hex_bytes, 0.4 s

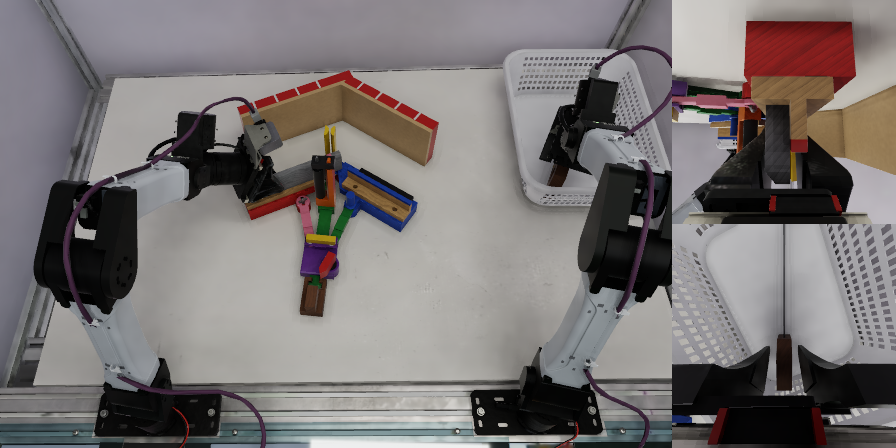R 413 872 638, 26 76 60, 91 0 -40, 45. L -140 863 589, 79 50 35, -40 0 92, 22. Camera 929, -3 87 50, 100 3 0

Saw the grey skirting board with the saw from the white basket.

7FC80680480080080081B800800800800800800FFF
